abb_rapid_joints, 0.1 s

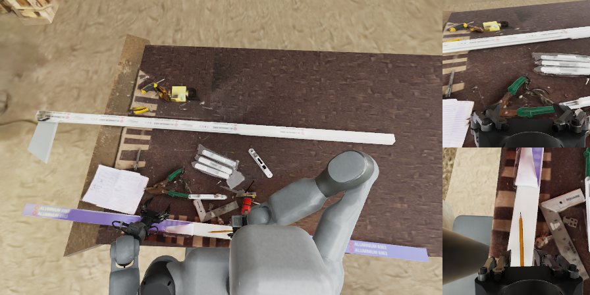R joints 55 70 -110 139 98 -23 15, 182 14 100, -3 34 -94, 100 8 0, 41. L joints 116 -69 -71 -137 -23 34 32, 294 323 142, 77 -23 -59, -28 -96 1, 89. Camera 59 59 1277, 41 0 -91, 2 -100 1
T_ROB_R: MoveAbsJ [55.4,70.0,-109.8,139.4,98.2,-23.0,15.3], vmax, fine, tool0;
T_ROB_R: g_MoveTo 41.2;
T_ROB_L: MoveAbsJ [116.4,-69.2,-71.4,-136.5,-23.3,34.1,32.0], vmax, fine, tool0;
T_ROB_L: g_MoveTo 89.4;

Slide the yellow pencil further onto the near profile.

T_ROB_R: MoveAbsJ [55.8,70.4,-110.3,139.4,98.3,-22.7,15.3], vmax, fine, tool0;
T_ROB_R: g_MoveTo 42.4;
